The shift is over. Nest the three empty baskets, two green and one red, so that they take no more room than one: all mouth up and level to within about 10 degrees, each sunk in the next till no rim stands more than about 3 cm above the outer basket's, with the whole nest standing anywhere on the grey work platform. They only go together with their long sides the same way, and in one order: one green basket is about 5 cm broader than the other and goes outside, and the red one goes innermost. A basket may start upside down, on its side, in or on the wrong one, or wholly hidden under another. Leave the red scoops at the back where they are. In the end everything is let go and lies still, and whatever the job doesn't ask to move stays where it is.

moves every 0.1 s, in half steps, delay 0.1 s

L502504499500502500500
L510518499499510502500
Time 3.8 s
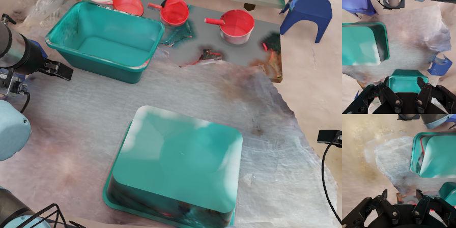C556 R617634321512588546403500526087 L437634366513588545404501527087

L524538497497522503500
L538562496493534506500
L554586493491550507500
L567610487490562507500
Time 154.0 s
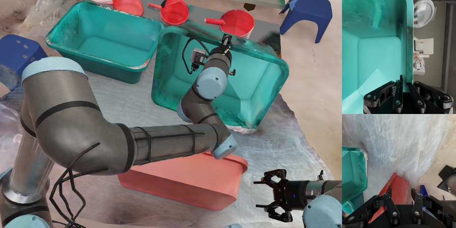C556 R584692305457586526503530405062 L565654428532533589511406531007

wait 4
L500486500
L500476500
L500466500
L499458498
L499466498
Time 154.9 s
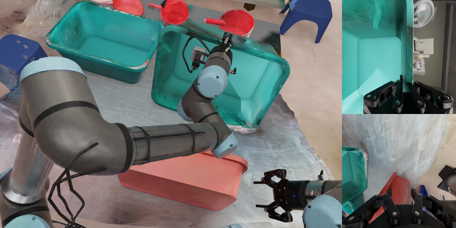C556 R584692305457586526503530405062 L566651428532533589511406531007

L499474498
L500484500
L500492500
L500494500
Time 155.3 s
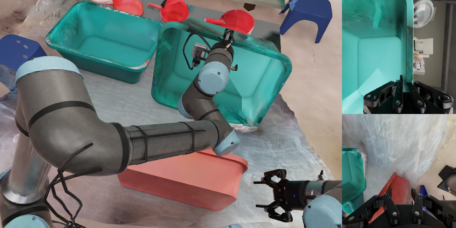C556 R584692305457586526503530405062 L565649428532533589511406531007

hold
hold
hold
hold
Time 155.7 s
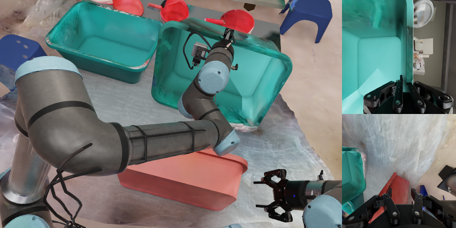C556 R584692305457586526503530405062 L565648428532533589511406531007

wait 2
L515494496502502506493
L551470483505512519493
L600438466511522539493
L646408444516534556493
L671388429519542567493
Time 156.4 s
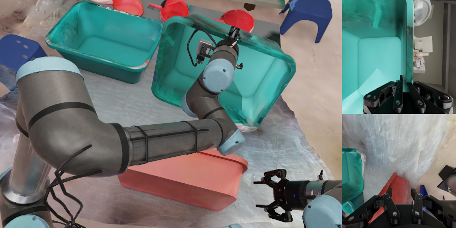C556 R584692305457586526503530405062 L571644426534533588519406528007

L669384421519542569493
L638402430519536559493
L596432448514526542493
L557462467509516524493
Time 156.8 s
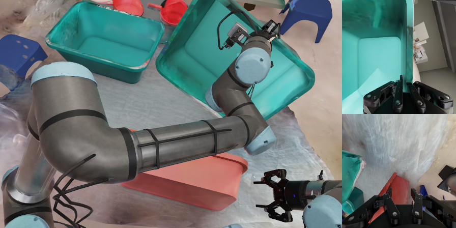C556 R584692305457586526503530405062 L590630418539536585546413516007

L530482481504508513493
L516496491502504508493
L509502495
L506506498
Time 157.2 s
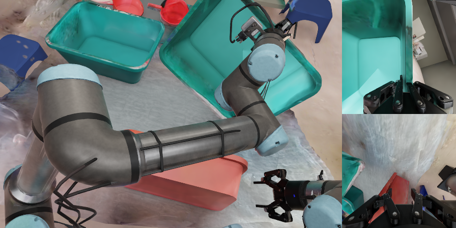C556 R584692305457586526503530405062 L595626414540537584554416511007

L504506499
L502506499
hold
hold
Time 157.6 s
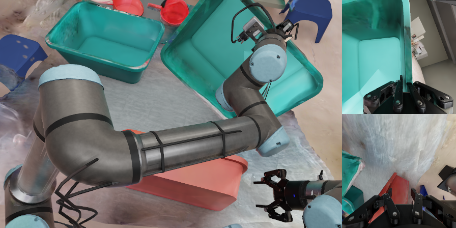C556 R584692305457586526503530405062 L595627414540537584555417510007

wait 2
L500506500499502504493
L502512499499506513493
L503520497502512522493
L503530495503518534493
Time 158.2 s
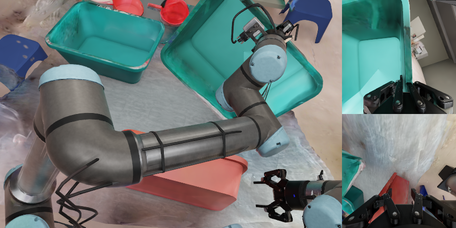C556 R584692305457586526503530405062 L596628414540538584556418510007

L504538493504522545493
L504548491504528553493
L503554489505534561493
L500562485504540567493
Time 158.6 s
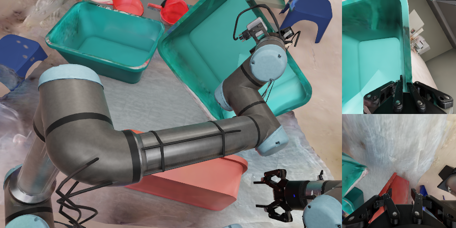C556 R584692305457586526503530405062 L596633413540543581570429504007

L497568482506544573493
L494576479505550577493
L491580474504556582493
L486586471503560586493
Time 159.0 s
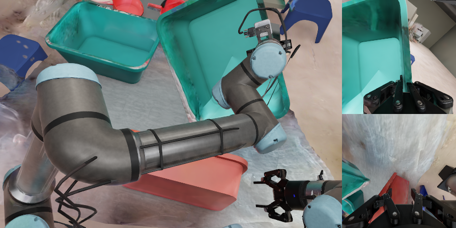C556 R584692305457586526503530405062 L596641411539554575587453488007

L482590466503566586493
L475592461502570587493
L469594457500574587493
L464594454497578586493
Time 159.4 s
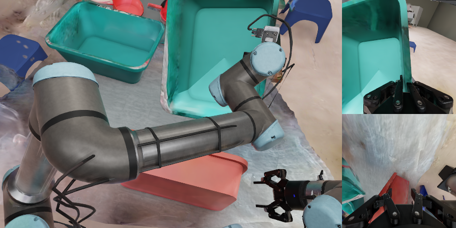C556 R584692305457586526503530405062 L595653407536567565592486464007

L459592451495580585493
L454590446494582581493
L449586444490584576493
L446582442487584572493
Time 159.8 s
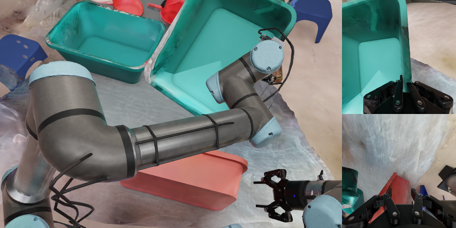C556 R584692305457586526503530405062 L590666401528581552571518433007

L444578441485584566493
L441572440484582563493
L440566440483580557493
L440560440481578551493
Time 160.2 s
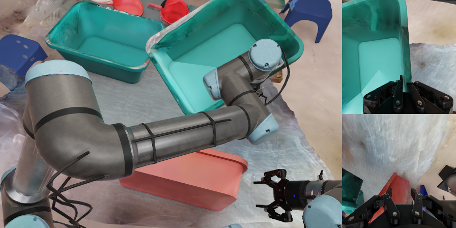C556 R584692305457586526503530405062 L584675395521589540542529414007

L440552442479572545493
L443546443478568541493
L446538449479562535493
L452532453481556530492
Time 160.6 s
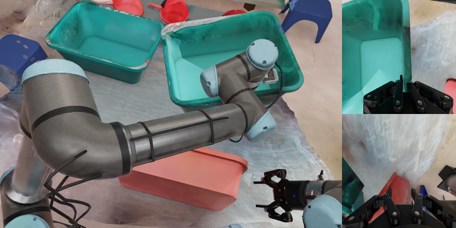C556 R584692305457586526503530405062 L577682388512596527508526404007

L457524458482548526492
L463518465485540519493
L469514471488532516493
L478508479491524511492
